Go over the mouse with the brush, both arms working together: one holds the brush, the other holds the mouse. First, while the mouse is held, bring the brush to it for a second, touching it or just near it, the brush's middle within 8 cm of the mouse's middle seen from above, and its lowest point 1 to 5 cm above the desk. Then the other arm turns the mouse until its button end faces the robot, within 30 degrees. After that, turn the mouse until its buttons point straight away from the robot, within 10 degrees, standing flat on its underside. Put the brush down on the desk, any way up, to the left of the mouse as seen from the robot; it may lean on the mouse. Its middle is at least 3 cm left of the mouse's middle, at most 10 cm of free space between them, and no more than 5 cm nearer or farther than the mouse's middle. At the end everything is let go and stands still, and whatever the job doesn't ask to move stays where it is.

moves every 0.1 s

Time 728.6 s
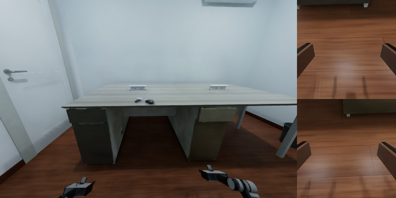C518 R618707396499569572600501499074e623666258 L383718380498569572600501502074e381669241 E500519

R500493500e500493500 L500493500e500493500 B500500501
R500486500e500486500 L500486500e500486500
R500483500e500482500 L500482500e500482500
R501483500e500482500 L500482500e500482500
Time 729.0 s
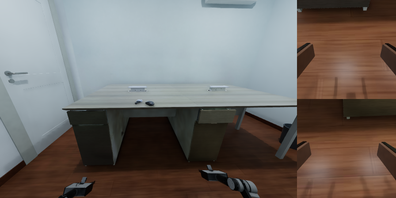C518 R618707396499569572600501499074e623667258 L383718380498569572600502502074e381669241 E500519

R500482500e500482500 L500482500e500482500
R500482500e500482500 L500482500e500482500
R500482500e500482500 L500482500e500482500
R500482499e500482500 L500482500e500482500
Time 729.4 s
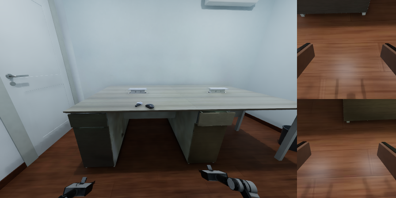C518 R618707396499569572600501499074e623667258 L383718380498569572600502502074e381669241 E500519

R500482499e500483500 L500482500e500482500
R500483500e500483500 L500482500e500483500
R500483500e500482500 L500482500e500482500
R500482500e500482500 L500482500e500482500
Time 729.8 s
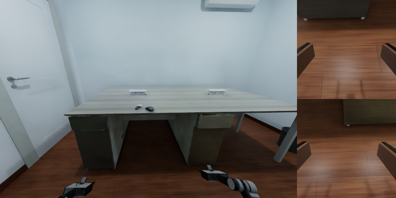C518 R618707396499569572600501500074e623667258 L383718380498569572600502502074e381669241 E500519

R501482500e500482500 L500482500e500482500
R501483500e500482500 L500482500e500482500
R500482500e500482500 L500482500e500482500
R500482500e500482500 L500482500e500482500
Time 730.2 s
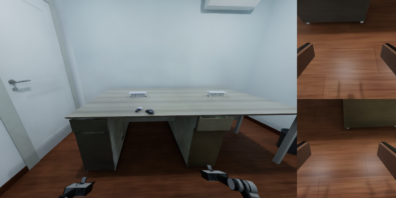C518 R618707396499569572600501499074e623667258 L383718380498569572600502502074e381669241 E500519

R500482500e500482500 L500482500e500482500
R500482500e500482500 L500482500e500482500
R500483500e501482500 L500483500e500482500
R500482500e501482500 L500483500e500482500
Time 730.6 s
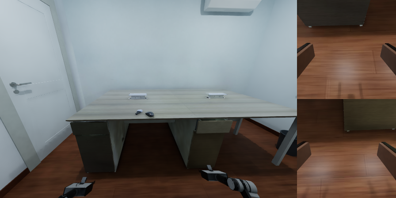C518 R618707396499569572600501500074e623667258 L383718380498569573600502502074e381669241 E500519

R500482500e500483500 L500482500e500482500
R500482500e500483500 L500482500e500482500
R500482500e500482500 L500482500e500482500
R500482500e500482500 L500482500e500482500
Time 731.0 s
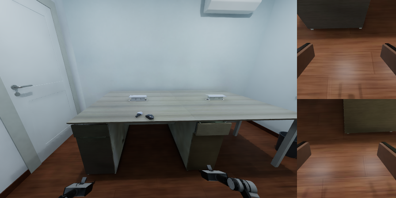C518 R618707396499569572600501500074e623667258 L383718380498569572600502502074e381669241 E500519

R500482500e500482500 L500482500e500482500
R500483500e500482500 L500482500e500482500
R500483500e500482500 L500482500e500482500
R500482500e500483500 L500482500e500482500
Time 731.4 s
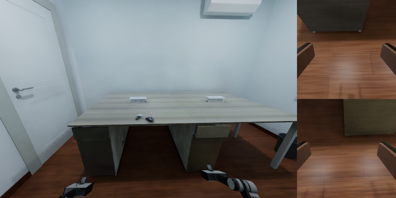C518 R618707396499569572600501499074e623666258 L383718380498569572600502502074e381669241 E500519

R500482499e500482500 L500482500e500482500
R500482500e500482500 L500482500e500482500
R500482500e500482500 L500482500e500482500
R500482500e500483500 L500483500e500482500
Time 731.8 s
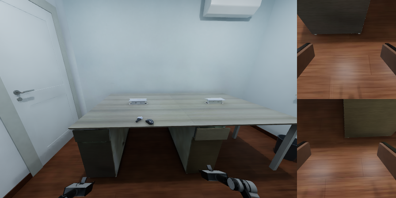C518 R618707396499569572600501500074e623666258 L383718380498569572600502502074e381669241 E500519

R500483500e500482500 L500482500e500482500
R500483500e500482500 L500482500e500482500
R501482500e500482500 L500482500e500482500
R500482500e500482500 L500482500e500482500
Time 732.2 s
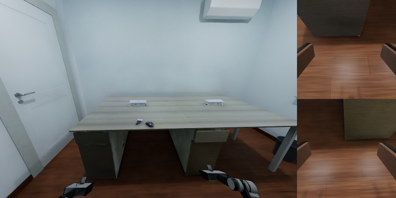C518 R618707396499569572600501499074e623667258 L383718380498569572600502502074e381669241 E500519

R500482500e500482500 L500482500e500482500
R500482500e500483500 L500482500e500483500
R500483500e500483500 L500482500e500483500
R500483500e500482499 L500482500e500482500
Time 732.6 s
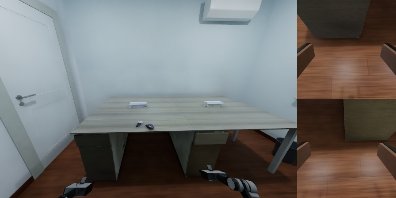C518 R618707396499569572600501499074e623667258 L383718380497569572600502502074e381669241 E500519

R500482499e500482499 L500482500e500482500
R500482499e500482500 L500482500e500482500
R500482500e500482500 L500483500e500482500
R500482500e500482500 L500482500e500482500
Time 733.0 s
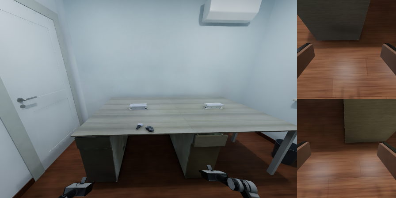C518 R618707396499569572600501500074e623667258 L383718380498569572600502502074e381669241 E500519

R500483500e500482500 L500482500e500482500
R500483500e500482500 L500483500e500482500
R500485500e500485500 L500485500e500485500
R500491500e500492500 L500491500e500492500
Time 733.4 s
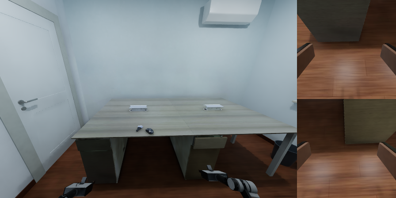C518 R618707396499569572600501499074e623667258 L383718380498569572600502502074e381669241 E500519

R500497500e500497500 L500497500e500497500
Re500499500 Le500499500
Re500499500 Le500499500
Re500499500 Le500499500
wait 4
E500615
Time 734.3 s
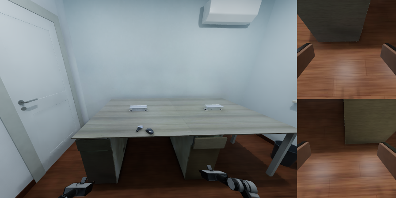C523 R618706395499569572600501499074e623666257 L383717379497569572600502502074e381668240 E500522

E500615
E500570
E500519
hold
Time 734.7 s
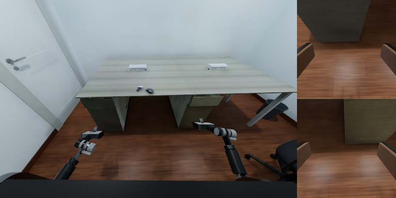C541 R618702392499569572600501499074e623662255 L383713377498569572600502502074e381664238 E500542

hold
R498497499500499499500 L503497500500500499481
R496495499499499498500 L507495500499501498481
R490492497498498499500 L514490500499501499493
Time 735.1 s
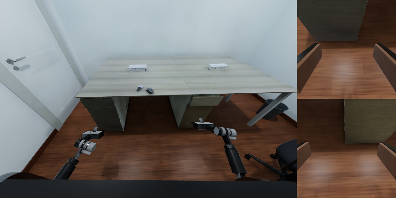C541 R616701392500570571600500501074e623661255 L385712377499570572600500501057e381664239 E500542

R485487496497497500500 L519485500499502500500
R481483495497495500500 L527481500498502500500
R477480494496494500500 L533476501497502500500
R473477492495494499500 L539472501497503500500
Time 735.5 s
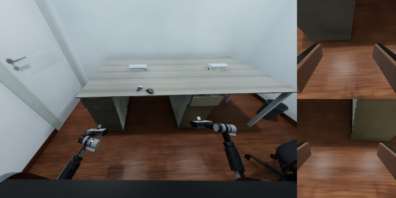C541 R607693389495575566600500508074e622661259 L398703376501573569600500498056e388664243 E500542

R470473492495493499500 L542469501497504500500
R468472492495492499500 L546467501496504500500
R465470491495492499500 L549464501496504500500
R463467490494491499500 L552462501496504500500e519494531
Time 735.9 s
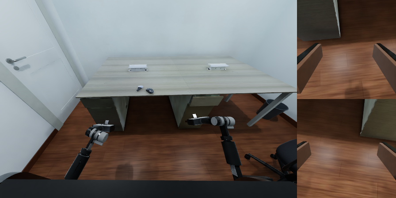C541 R593682384488581558598500520074e617659267 L418689376505577563600500492056e399663252 E500542

R461466490493491499500 L555461501496505500500e516492536
R461466491494491498500 L555460502496505500500
R460465490494491498500 L556459501495504500500
R460464490494491498500 L557458501496504500500e521482545
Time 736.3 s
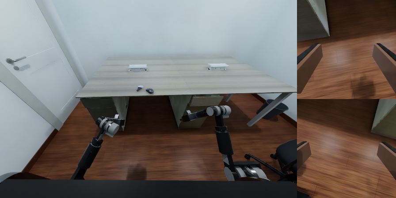C541 R576668379484587546594500533074e610653281 L442673375508582556599500486056e411658268 E500542

R459464489494490497500 L557459501496505500500e515478548
R460465490494490497500 L554460502496505501500
R462466492495491497500 L554460502496504501500
R463468490495491497500 L553462501496504501500e524468541
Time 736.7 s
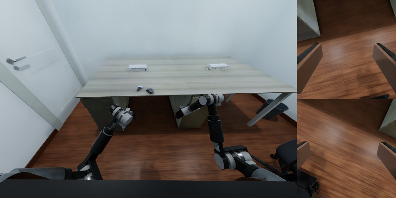C541 R559654374482592535589500546074e600644295 L466657375511586550598500479056e422647285 E500542

R464469490495492497500 L550463500496504501500e517466542
R468471492495493497500 L543467501497504501500
R471473492496493497500 L541469501497504500500
R473477493496493498500 L537472500497503501500e505465536
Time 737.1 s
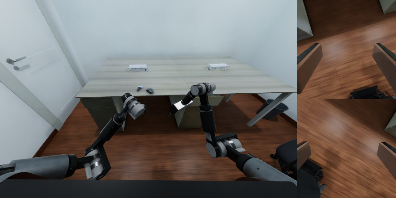C541 R546642370483595526583500556074e590634305 L485643375513589544596500473056e430633299 E500542

R476480494497494498500 L532475501498502501500e498464538
R481483495498496498500 L525480502498502501500
R485486496498496498500 L520483501498502501500
R490491497498497499500 L513489500e495480518
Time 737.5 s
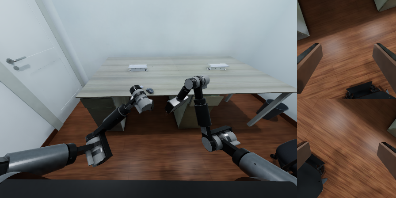C541 R538636368484596521580500561074e584628310 L495636375513591540596500471056e431622310 E500542

R495495498 L506494501e490486515
R498498499 L501497501
hold
hold
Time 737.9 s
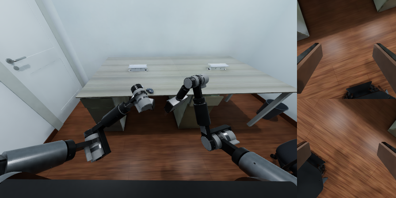C541 R538635367484597521579500561074e583627310 L496635375513591540596500470056e428619314 E500542

hold
B505501500
B510502500
B514503500
B518504500
B520505500
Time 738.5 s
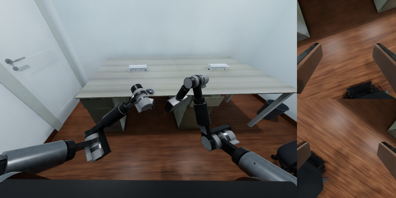C541 R537635367484597521579500561074e583627310 L496635375513591540596500471056e428619314 E500542

B520505500
B520505500
B520505500
B520505500
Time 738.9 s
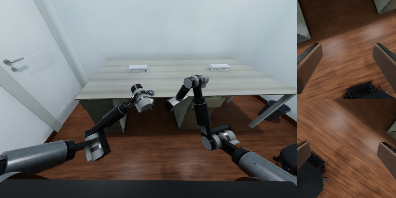C541 R537635367484597521579500561074e583627310 L496635375513591540596500471056e428619314 E500542

B520505500
B520506500
B520506500
B520506500
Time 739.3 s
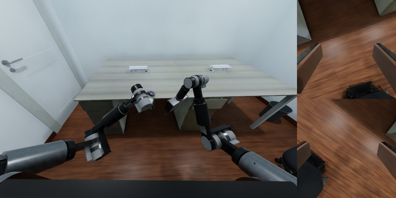C541 R537635367484597521579500561074e583627310 L496635375513591540596500471056e428619314 E500542

B520505500
B520505500
B520505500
B520505500
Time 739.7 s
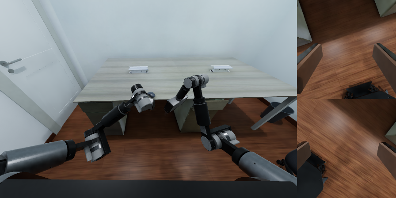C541 R537635367484597521579500561074e583627310 L496635375513591540596500471056e428619314 E500542

B520505500
B520505500
B520505500
B520505500
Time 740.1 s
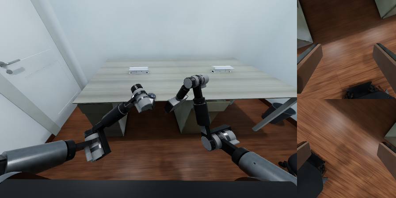C541 R537635367484597521579500561074e583627310 L496635375513591540596500471056e428619314 E500542

B520506500
B520506500
B520506500
B521505500
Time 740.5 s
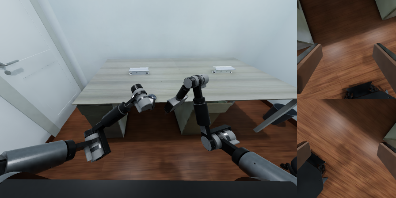C541 R537635367484597521579500561074e583627310 L496635375513591540596500471056e428619314 E500542

B521505500
B521505500
B520505500
B520505500
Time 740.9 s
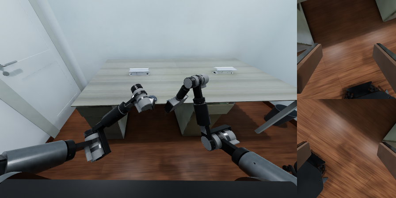C541 R537635367484597521579500561074e583627310 L496635375513591540596500471056e428619314 E500542

B520505500
B520505500
B520505500
B520506500
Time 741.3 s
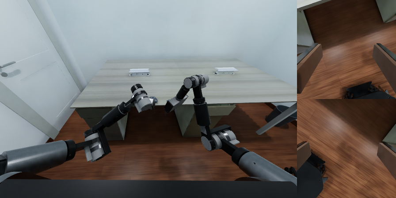C541 R537635367484597521579500561074e583627310 L496635375513591540596500471056e428619314 E500542

B520506500
B520506500
B520505500
B520505500
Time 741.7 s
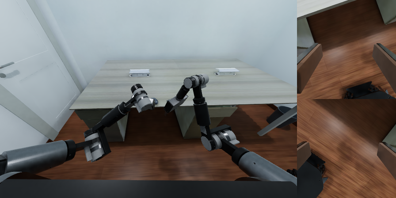C541 R537635367484597521579500561074e583627310 L496635375513591540596500471056e428619314 E500542

B520505500
B520505500
B520505500
B520505500
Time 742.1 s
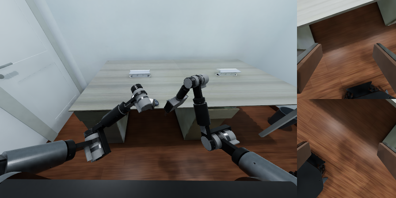C541 R537635367484597521579500561074e583627310 L496635375513591540596500471056e428619314 E500542

B520505500
B520505500
B520506500
B520506500
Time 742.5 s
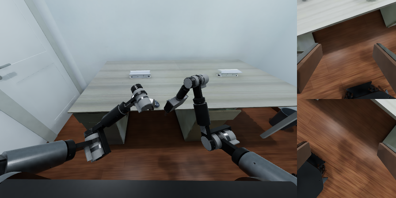C541 R537635367484597521579500561074e583627310 L496635375513591540596500471056e428619314 E500542

B520506500
B520505500
B520505500
B520505500
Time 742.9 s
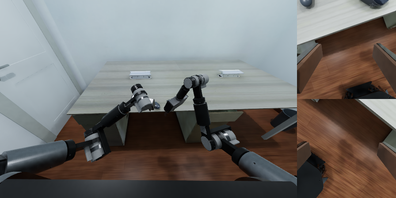C541 R537635367484597521579500561074e583627310 L496635375513591540596500471056e428619314 E500542

B520505500
B520505500
B520505500
B520505500
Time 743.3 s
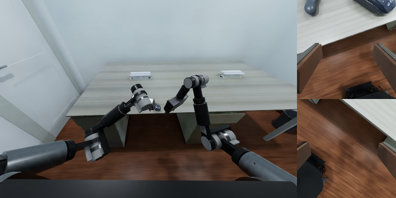C541 R537635367484597521579500561074e583627310 L496635375513591540596500471056e428619314 E500542

B520505500
B520506500
B520506500
B520506500
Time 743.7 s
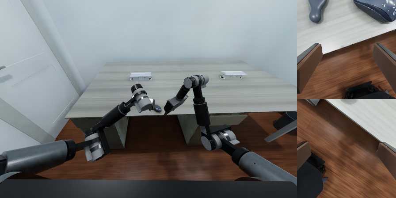C541 R537635367484597521579500561074e583627310 L496635375513591540596500471056e428619314 E500542

B520505500
B520505500
B520505500
B520505500
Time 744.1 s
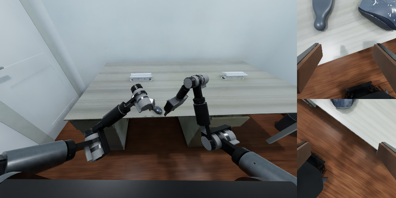C541 R537635367484597521579500561074e583627310 L496635375513591540596500471056e428619314 E500542

B520505500
B520505500
B520505500
B520505500
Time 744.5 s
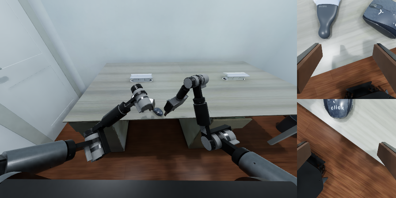C541 R537635367484597521579500561074e583627310 L496635375513591540596500471056e428619314 E500542

B520506500
B520506500
B521506500
B521505500
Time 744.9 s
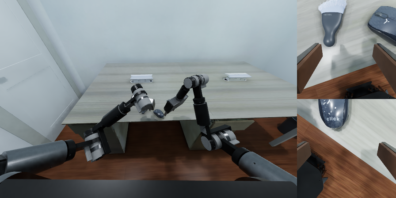C541 R537635367484597521579500561074e583627310 L496635375513591540596500471056e428619314 E500542

B521505500
B520505500
B520505500
B520505500
